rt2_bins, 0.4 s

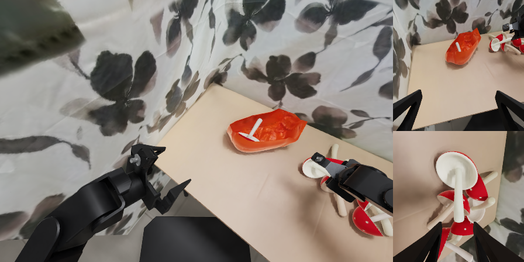R 374 -441 146, 31 -41 -86, 63 -58 51, 41. L 355 71 288, 58 -70 -42, -77 -64 0, 99. Base. Camera 219 24 688, 50 -1 -86, 1 -100 2

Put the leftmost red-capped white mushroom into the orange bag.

0 127 126 120 127 131 139 147 128 128 128 128 128 128 2 128 128 128
